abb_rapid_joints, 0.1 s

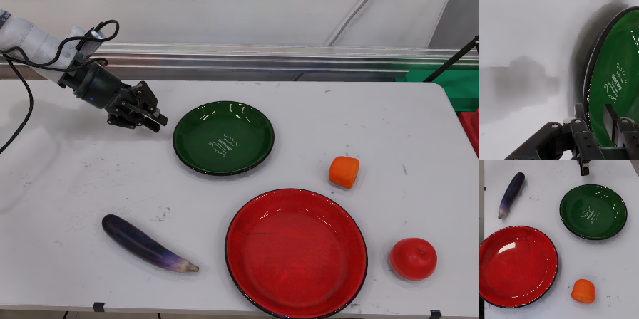R joints -149 -19 -10 -83 -54 -76 36, 548 243 64, 32 -63 -71, 33 -63 71, 26. Camera 141 -191 627, 55 31 -77, 48 -88 -1
MoveAbsJ [-149.0,-18.6,-10.2,-82.7,-54.1,-75.7,36.3], vmax, fine, tool0;
g_MoveTo 26.2;

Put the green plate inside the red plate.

MoveAbsJ [-151.0,-20.0,-10.8,-83.7,-54.3,-72.4,36.8], vmax, fine, tool0;
g_MoveTo 25.9;
